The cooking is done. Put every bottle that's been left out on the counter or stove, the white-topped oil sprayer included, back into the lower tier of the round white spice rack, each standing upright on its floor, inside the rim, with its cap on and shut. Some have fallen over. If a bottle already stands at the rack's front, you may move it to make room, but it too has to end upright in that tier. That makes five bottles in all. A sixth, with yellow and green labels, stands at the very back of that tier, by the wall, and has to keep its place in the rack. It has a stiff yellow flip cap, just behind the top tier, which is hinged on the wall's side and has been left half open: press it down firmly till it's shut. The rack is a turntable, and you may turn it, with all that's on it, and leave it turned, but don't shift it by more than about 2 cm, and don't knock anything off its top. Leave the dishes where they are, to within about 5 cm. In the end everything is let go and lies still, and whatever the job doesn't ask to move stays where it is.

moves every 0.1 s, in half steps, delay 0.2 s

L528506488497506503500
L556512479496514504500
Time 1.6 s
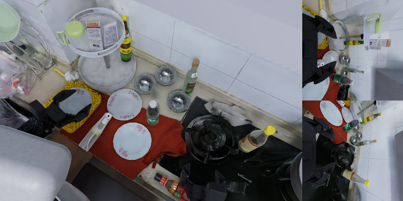C564 R549706284518556581597503476092e481698188 L434703354563523574576501435093e344683236

L568506476497516503500e474516561
L568508476497516503500e473516571
L572516472496518507500
L569514472496516507500
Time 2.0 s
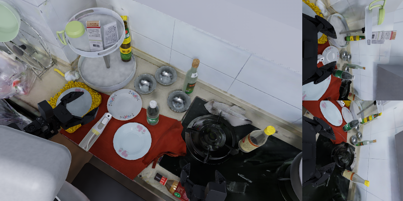C564 R549706284518556581597503476092e481698188 L444705351568527568571501429093e343685243

L569508475496516504500
L570508474497516503500
L568508476497516503500e518524556
L568512474496516504500e521524559
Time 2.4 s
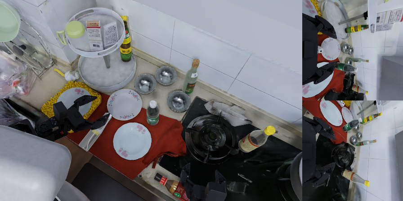C564 R549706284518556581597503476092e481698188 L459708345574533558561502421093e345691255

L569512475497516506500
L568512474496516504500
L568510476496516504500
L568510476496516504500
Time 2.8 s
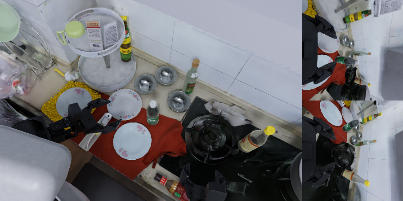C564 R549706284518556581597503476092e481698188 L471712340579537549552501415093e350695265

L563508478497514503500
L542506485497510503500
L534508494499506501500
L534508500
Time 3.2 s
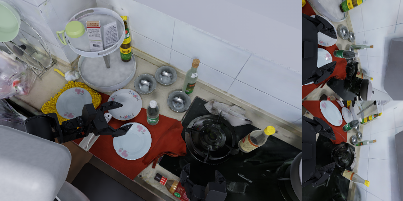C564 R549706284518556581597503476092e481698188 L482714336582541541544501410093e358699272

L533510498499504501500e520504528
L525508500e515502531
L518506504
L517508500
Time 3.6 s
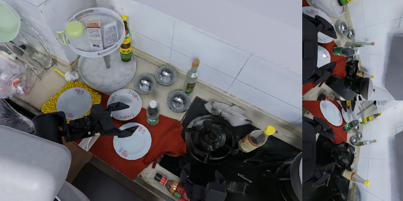C564 R549706284518556581597503476092e481698188 L488715336582541539542500409093e362700276

L517506500500502500500
L516506501
L516504501499502501500
L513504498e506500520
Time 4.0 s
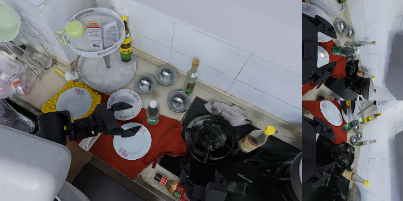C564 R549706284518556581597503476092e481698188 L491717336582542538542500409093e363700278

L507500498e499498516
hold
hold
hold
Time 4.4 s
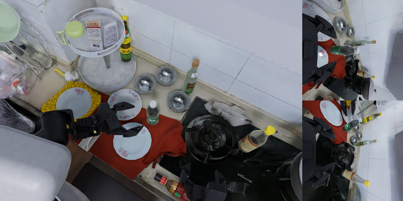C564 R549706284518556581597503476092e481698188 L493717336583542537541500409093e365700281

L526516508
L543526516500502500500
L547528515
L527516510
L524512507
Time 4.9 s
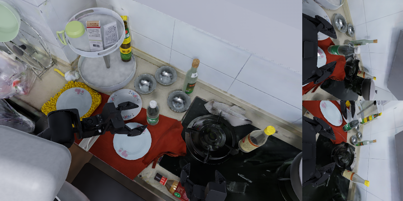C564 R549706284518556581597503476092e481698188 L498720338583542537541500409093e368701283

L524510510e512498525
L524510510e512496528
L519510510
L516510507
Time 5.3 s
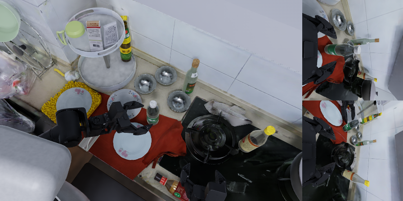C564 R549706284518556581597503476092e481698188 L503723340583542537541499409093e372701286

L516506504
L514506505
L516506504e503496520
L513506504e503494523
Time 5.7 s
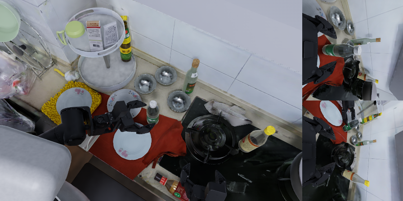C564 R549706284518556581597503476092e481698188 L505725342583543537541500409093e374701288

L507504504503500500460
L503502500500500500460
L501502499500500500460
L500500500500500500460
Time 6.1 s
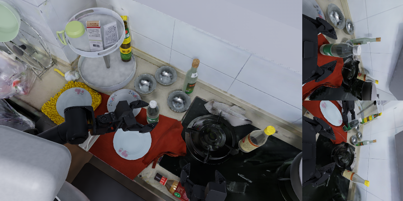C564 R549706284518556581597503476092e481698188 L508726342583542537540500409072e375700291

L500500500500500500460
L500500500500500500460
L500500500500500500460
L500500500500500500460
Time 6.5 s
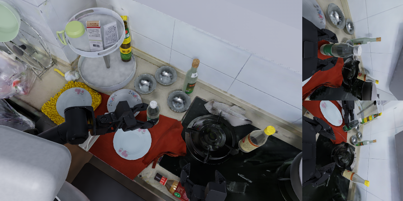C564 R549706284518556581597503476092e481698188 L508726343583542537541500409055e375700291

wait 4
L500460500
L500420500
L503386508
L502382513504496496490
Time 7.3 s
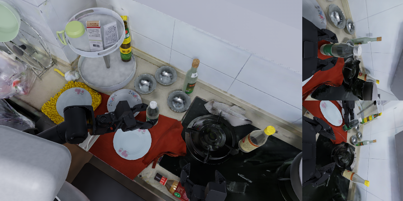C564 R549706284518556581597503476092e481698188 L507720342582544536540500408055e377700292

L489412534507480498490
L479438550510468501490e537502497
L473474557510462504490e527502493
L473486557511464503490
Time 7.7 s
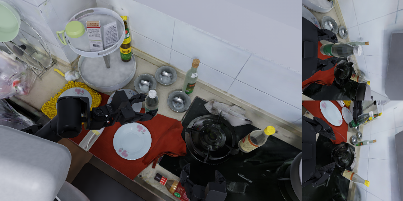C564 R549706284518556581597503476092e481698188 L505705346578543545549503413055e383700292

L474498550509464503490
L474502550507464504490
L475500548507464504490e528498497
L474500550510462504490e526494508
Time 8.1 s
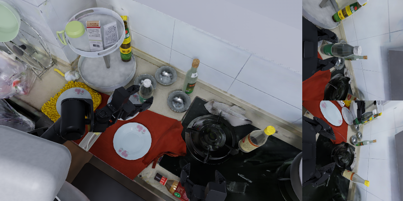C564 R549706284518556581597503476092e481698188 L498703359561541568570512430055e389700290

L474498553511464505490
L475500551509464506490
L475498551509462503490
L474500553509462503490e536486521
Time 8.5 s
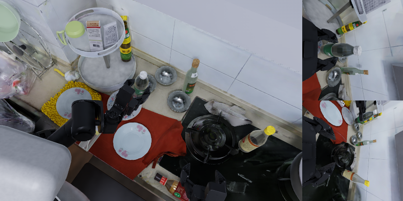C564 R549706284518556581597503476092e481698188 L491703371535537586588520456055e396699290

L475502551509466506490e526484539
L481498546509474506490
L485498536507478504490
L493498518504488501490
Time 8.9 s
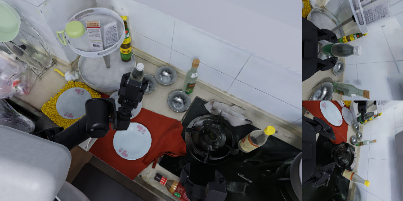C564 R549706284518556581597503476092e481698188 L485703381512532594595524480055e402697293

L496498516503490500490
L492498517503488500490e506488528
L492498517503488503490e506486528
L493496516504492504490
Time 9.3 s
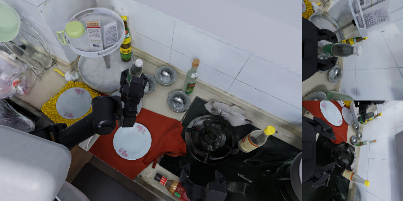C564 R549706284518556581597503476092e481698188 L484703385503530595596525489055e405695296

L495498514504492501490
L493498513503490500490
L495498511501490501490
L496496510503494500490e506490517
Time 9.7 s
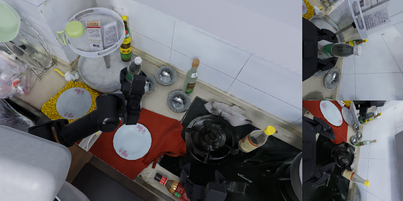C564 R549706284518556581597503476092e481698188 L482703388495528596596527497055e406693299

L499496507
hold
hold
hold
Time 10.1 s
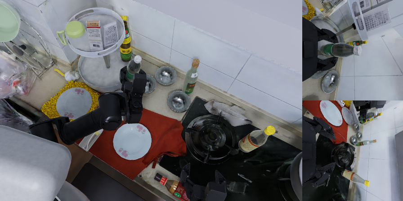C564 R549706284518556581597503476092e481698188 L481703389493527596596527500055e407692301

hold
L483500526501494499490
L465502550501488499490
L461504551503488500490
L461504551504488499490
L460506556503486497490
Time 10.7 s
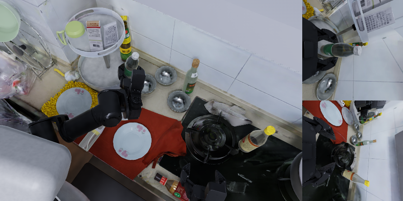C564 R549706284518556581597503476092e481698188 L477703395489526596596527504055e407691303

L461504551503488497490
L475526534500492497490e493492518
L485550519e493496510
L492538509500498500490
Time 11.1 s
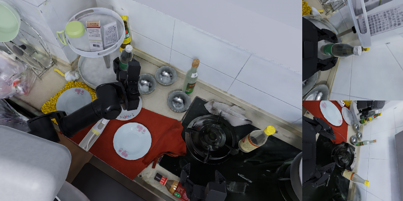C564 R549706284518556581597503476092e481698188 L471705404482525595596524512055e407690306

L497534503497500494490
L499538501496500490490
L494538500494500494490
L490528502488500483490e479502507
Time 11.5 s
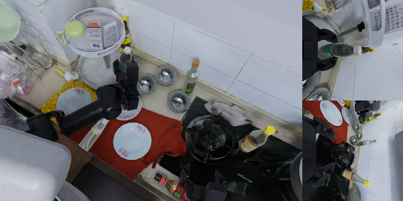C564 R549706284518556581597503476092e481698188 L469712406481526595597521513055e405690307

L489520506485500472490e470504510
L486506509493498482490
L492508506493500487490
L493512504491500486490
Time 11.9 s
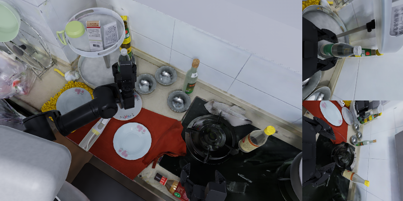C564 R549706284518556581597503476092e481698188 L468718407485535592599510512055e402691307

L489512506491498483490
L492508503494498489490e480498512
L494508503e483494517
L500506503
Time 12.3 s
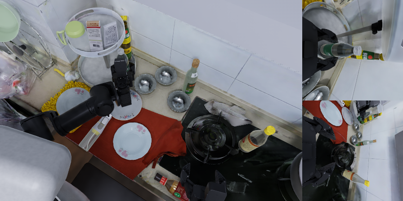C564 R549706284518556581597503476092e481698188 L466721407489543590599500513055e400692307

L503512500
L503506500
L501504499
L501504499
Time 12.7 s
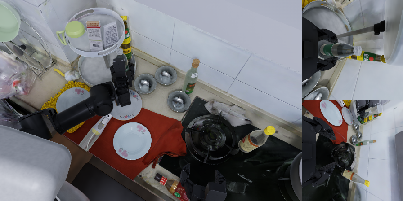C564 R549706284518556581597503476092e481698188 L466722408489542590599500513055e398691309

L501504499
L501504499
L501504499
L501504499
L500504497
L500504497
L500504497
L500504497
L500504497
L501504499
L500502497500502500521
L501500496500502500521
L500500494500500500518
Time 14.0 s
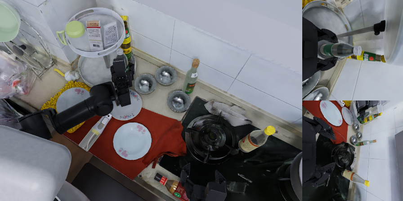C564 R549706284518556581597503476092e481698188 L466722408489542590599500512055e398691309

L501492499501498499508
L504482476e489500503
L506472450e484506496
L512466442
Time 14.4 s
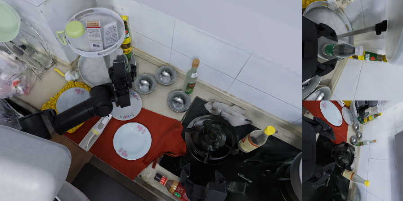C564 R549706284518556581597503476092e481698188 L466723406489543590599500512074e397692308

L511472446
L507478465
L507458462
L506434450
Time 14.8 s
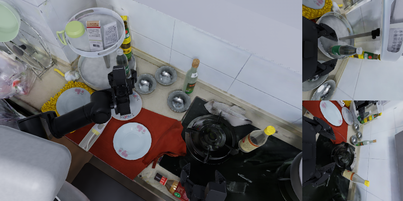C564 R549706284518556581597503476092e481698188 L468718396489543590599500512074e395693306

L509448467
L507478490e505504489
L500494500e504504490
L499494501
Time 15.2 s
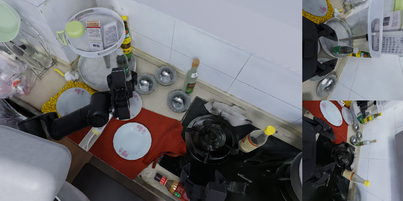C564 R549706284518556581597503476092e481698188 L469710388489542590599500512074e395694305

L499492504
L499492504
L499492504
L499494504
L499494504
L499494504
L499494504
L500494503
L499494501
R499502501493492496500 L473498488497510497500
R496504501487484490500 L447502474494520494500
R496506501484482487500 L429504470496522493500
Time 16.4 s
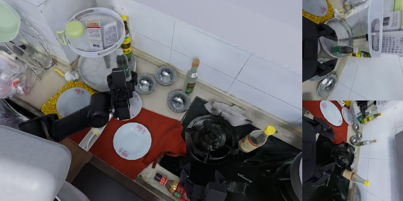C564 R549706284518557580597503477092e482698187 L469710387491543590599500510074e393695303

R494508500483482489500 L430502468494522492500e391514461
R494508500481480490500e570476474 L430502468493524493500e393506452
R496506501483480489500 L426502467493522493500
R494504503483480489500 L425502469494520494500
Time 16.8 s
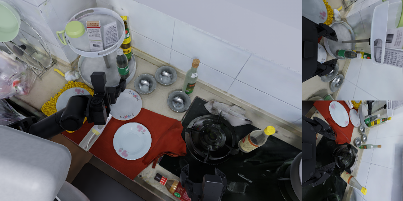C564 R548707284512565575599492491092e495694182 L456712380512549586599494490074e370696298

R494506503483482489500 L427502468494522494500
R497504503484482487500 L429502470496522493500
R496506501483480489500 L427502468494522494505e384440465
R496506501481480488500 L429506464490522496505e389428465
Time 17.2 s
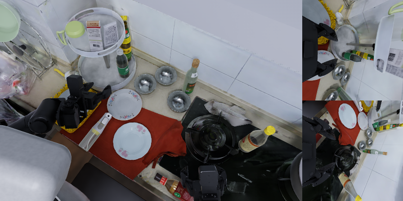C564 R547708285508573568599484505092e508688179 L443713372529552581596487474074e346689292

R497506500483482489500 L432502470490520499500
R493506499481480488500 L436502466487522502500
R496508496479478488500e558460509 L440502458484524502500
R496506499484482490500e543472511 L453500474489516503500
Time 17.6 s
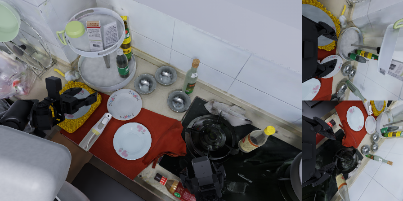C564 R546709285506579560596478519092e519682178 L433715365542557570590482461078e328677287

R494508497481480490500 L461502471485514507500
R491510492476476488500 L470504457476520510500
R493510487472474486500 L480500458475520514500
R490512485470474488500 L490498465475516517500
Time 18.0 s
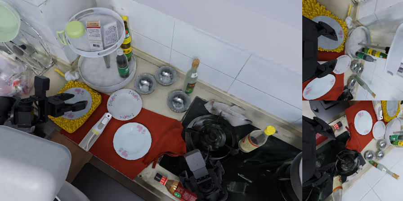C564 R545710283504588548589475539092e531672181 L424717354550570552584477451078e317661289

R491510480470474488500e553442529 L504498470473514522500
R488512478470474488500e544448532 L514498474473512522500
R487514473470474491500 L522502474473510524500e546366645
R487514470469476489500 L524506473474508527500
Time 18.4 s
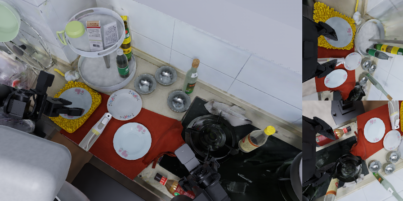C564 R542712279504596529577479560092e543660186 L425717345544585529582476447078e320644305

R490512468469476489500 L518508476475508531500
R485514463467476491500 L519510471475510534500
R488514463467478491500 L532506473476512533500
R485516463466478492500e520472545 L536504474475510529500
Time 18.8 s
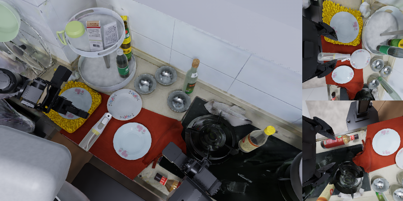C564 R540715273507599510566488574092e548653193 L429718339531594511583478450078e335615328

R490526470474482495500e517472537 L538502475475510526500
R500530477483486495500 L536502480479508522500
R501524484489492497500 L527502490486504514500e565506519
R498514490493496499500 L517510494492502509500e538520515
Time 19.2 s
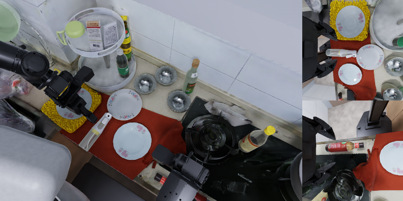C564 R537720266512599490554502584092e551649200 L436719331510599488584485448078e363602340

R500508497 L513516493493502507500
R500506497e507484513 L511516491494502506500
R501504499499498499500e507480513 L508512494496502504500
R501500499 L506508494496502504500e509522508
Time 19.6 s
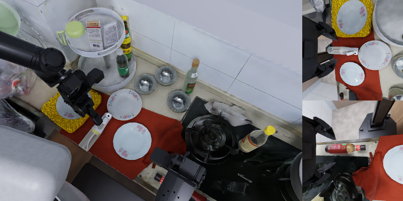C564 R537722264512598487553504585092e551649201 L438721329505598482584486448078e372604342

R500502500 L507508496e504524507
R499502499499500499500 L510508496496500501500
R500502497e506486511 L508508497
R500504500e506482511 L507508498497500503500
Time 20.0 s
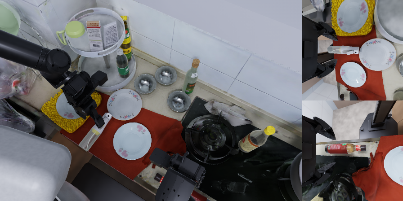C564 R537723264513598487552505585092e552646202 L439723328502598479584487447078e375607344

L504504499
L503500503e497512503
L503498503e493510502
L503498503
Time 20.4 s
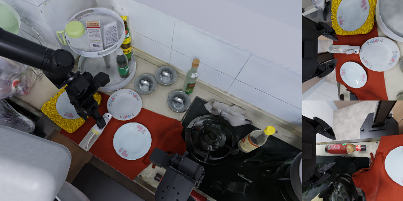C564 R537723264514598486552505585092e553645204 L440724327500597477584487448078e377608344

L503498503
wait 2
L493528493
L486550483503502500500
L478556473
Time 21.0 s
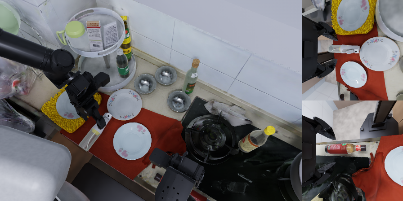C564 R537723264514598486552505585092e553645204 L440726327501598478584487447078e376611345

L486534480e490532504
L493530487e492534506
L501530490
L500530492
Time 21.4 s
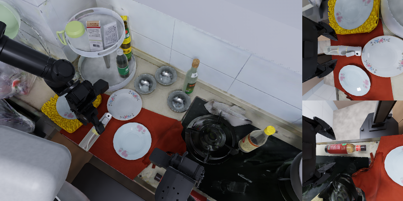C564 R537723264514598486552505585092e553645204 L437733324500598478584488447078e376615346

L500524494
L500520494
L501518496e494526503
L500516497e493528502
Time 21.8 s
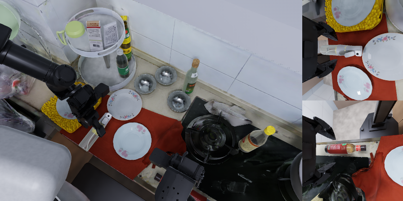C564 R537723264514598486552505585092e553645204 L437739322500598478584488447078e376620346

L501514496
L501514496
L501512499
L501506499500500500460
